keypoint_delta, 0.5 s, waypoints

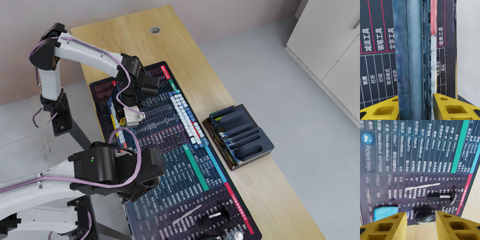R -86 653 174, 25 96 16, 81 -29 51, 26. L -204 787 455, -20 90 -40, -87 -35 -34, 22. Camera 884, 1 86 51, 100 -1 0

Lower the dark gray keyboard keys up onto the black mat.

R500500500496501498504499502 L500487495509497491500496489
